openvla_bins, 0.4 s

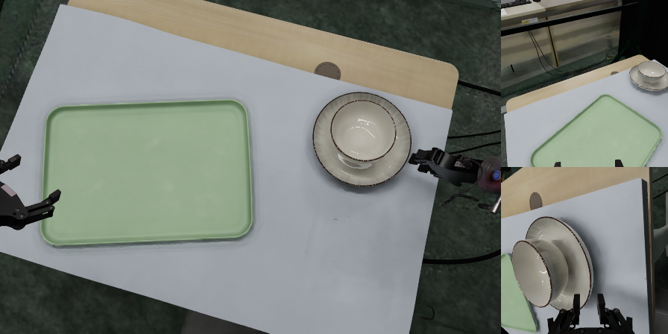R 297 -7 1049, -52 -13 84, 71 48 51, 21. L -303 20 838, 51 -47 72, 77 62 -13, 71. Camera 1076, 0 -26 -96

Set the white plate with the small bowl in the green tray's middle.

122 126 134 124 124 129 73 128 128 128 128 128 128 255
